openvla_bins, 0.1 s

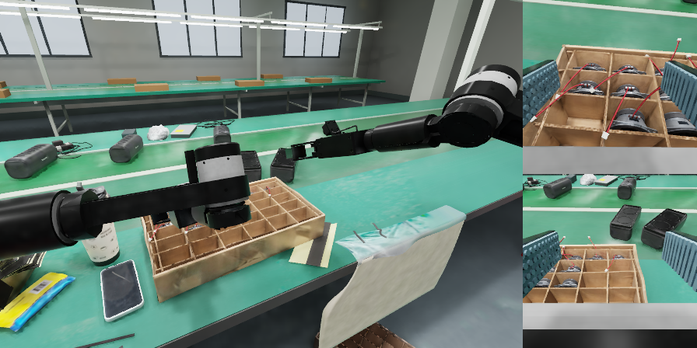R 103 -59 623, -45 0 90, 88 -19 44, 82. L -205 79 634, -47 7 88, 84 -26 47, 83. Base. Camera 495, 1 -90 -43

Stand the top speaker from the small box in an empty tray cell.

128 128 128 128 128 128 254 118 119 120 126 127 122 255 128 128 128
